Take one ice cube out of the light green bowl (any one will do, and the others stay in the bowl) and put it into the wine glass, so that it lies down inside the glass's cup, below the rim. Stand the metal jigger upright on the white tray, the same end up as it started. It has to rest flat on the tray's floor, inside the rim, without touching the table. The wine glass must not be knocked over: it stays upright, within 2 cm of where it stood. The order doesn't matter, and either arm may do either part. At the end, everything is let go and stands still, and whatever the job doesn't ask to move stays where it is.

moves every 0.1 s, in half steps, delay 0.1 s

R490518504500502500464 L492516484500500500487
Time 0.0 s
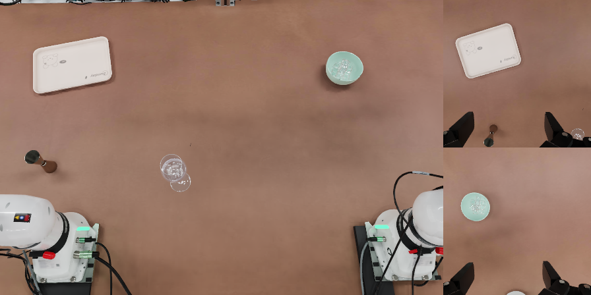C569 R658637409501600491599498484088e640593301 L386637409500600506600500493089e374589288

R480536506500502500464 L484532466500500500487
R468556512502504500465 L473550448500500500488
R458570514502506500479 L465556430
R454574510504506500494 L461556418
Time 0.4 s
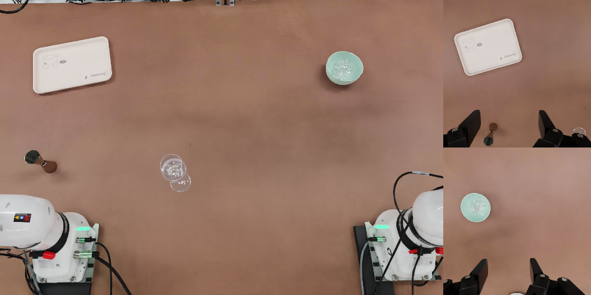C569 R657642410501600491599498484055e640593301 L384642407500600504600500494076e374589286

R452574509504508500500 L459556410
R452572505504508500500 L459556408504504500500
R452570501504508500500 L459558408
R464548496504506500500 L469542430
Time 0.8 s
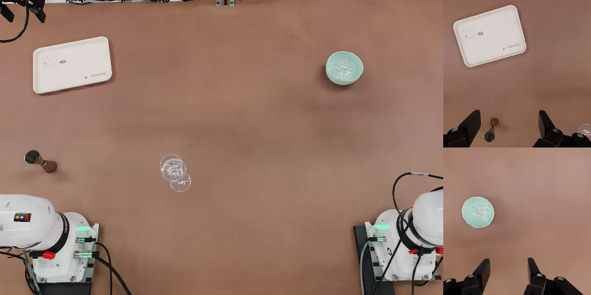C569 R650654414501600492598498481053e639593301 L379652397500600503600500495076e373589276

R464546494504506502500 L469542434504504500500
R462548496506508502500 L467544432
R456558500506508502500 L463552426
R462544496504508502500 L469538440504506500500
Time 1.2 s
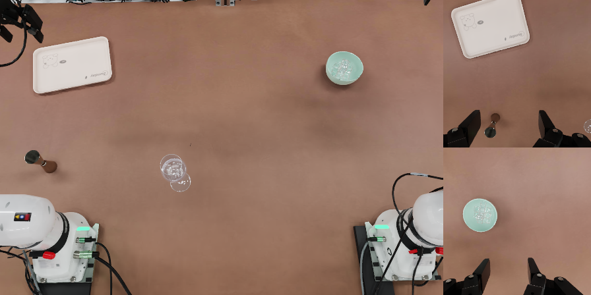C569 R646663415501600492598497480053e638593301 L375659388500600502600500495076e372589267

R460548496504506502500 L467540436504506500500
R458550500504508502500 L465542434506504502500
R454560504506508502500 L461550428506504502500
R462548502504508502500 L467538440506504502500
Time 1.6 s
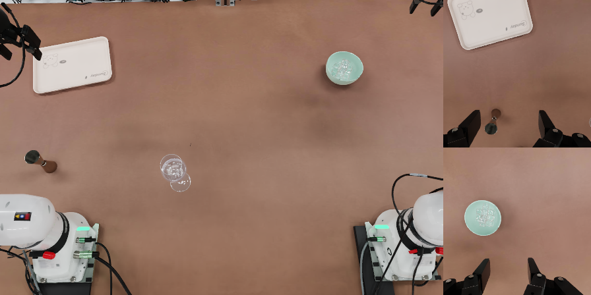C569 R641671416501600493597497477053e637593301 L372667381501600501600499495076e372591260

R462552502504506502500 L465540436506506502500
R460556506504508502500 L461542434506506504500
R456566512504508502500 L457550426506506504500
R462552508504508502500 L465536440506504504500
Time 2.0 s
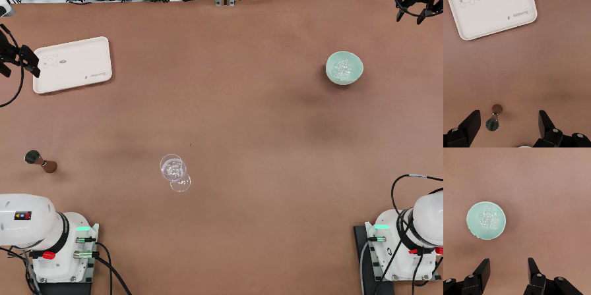C569 R636680417501600495597497475053e636594302 L368675373501600500600499495076e372593253

R462556510502508502500 L465538438506504502500
R460558512504508502500 L463540436506506504500
R456566514504508502500 L459548430506506504500
R464550510504506504500 L467536444506506504500
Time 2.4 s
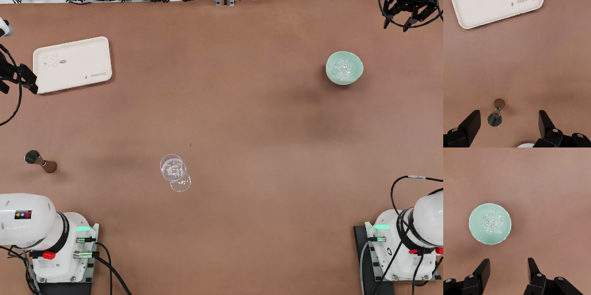C569 R631689419501600495596497473053e635594304 L364682365501600499600499495076e372595247

R462554508502506502500 L467540442506504502500
R462558510502508502500 L465542438508504502500
R458566512504508502500 L459552432506504504500
R464552510504508502500 L467538444508506504500
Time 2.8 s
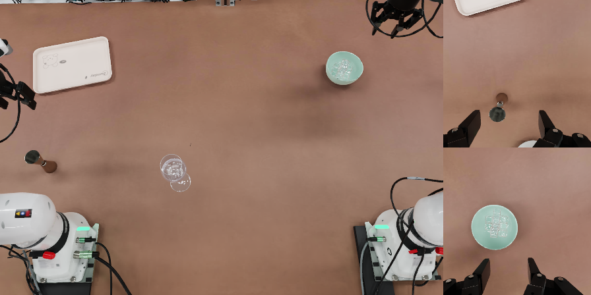C569 R627697420501600496596498472053e634596307 L360690357501600498600499495076e372598241

R466556508504508502500 L469542444508506502500
R466560508504508502500 L469546444508506502500
R464568510504508502500 L465556438508506502500
R470554508502506502500 L473542452508504504500
